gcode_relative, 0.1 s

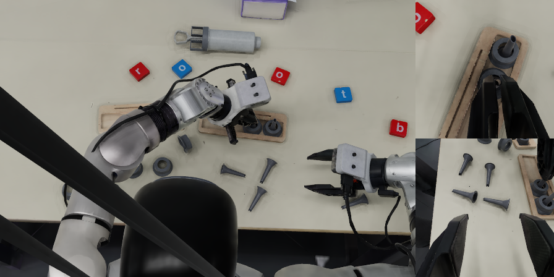R 252 -194 91, 13 85 -51, 99 -8 12, 49. L 372 -88 46, 18 -62 -76, -96 -29 1, 6. Camera -77 -31 955, 40 3 -91, 7 -100 0

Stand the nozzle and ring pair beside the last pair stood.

T1 G91 G1 X0.0 Y0.0 Z0.0 A0.0 B0.0 C0.0 S48.1
T2 G91 G1 X-0.1 Y-0.1 Z0.5 A0.0 B0.0 C0.0 S0.0
